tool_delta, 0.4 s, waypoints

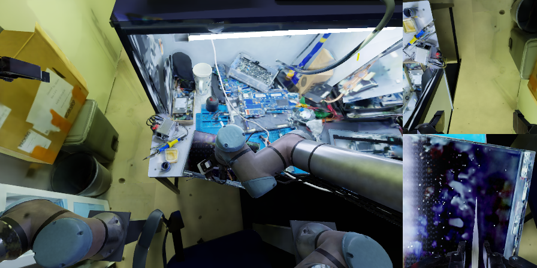R 71 724 185, 0 100 0, -7 0 -100, 26. L -421 315 304, 4 87 49, -100 1 7, 88. Camera 748, -2 90 43, 100 2 0

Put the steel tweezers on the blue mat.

R502500503500500501475
